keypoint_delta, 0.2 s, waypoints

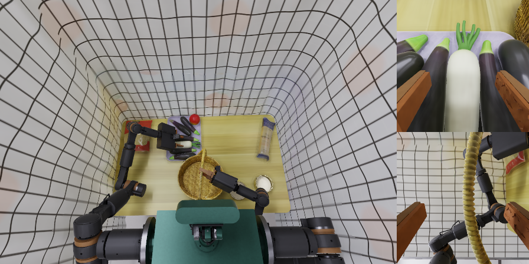R 10 868 197, -90 -1 43, -1 100 1, 61. L -108 1076 424, 74 67 2, 3 0 -100, 49. Camera 1155, -1 91 41, 100 1 0

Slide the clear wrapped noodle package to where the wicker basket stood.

R507500497500491501499513499 L500500500500500504500500495
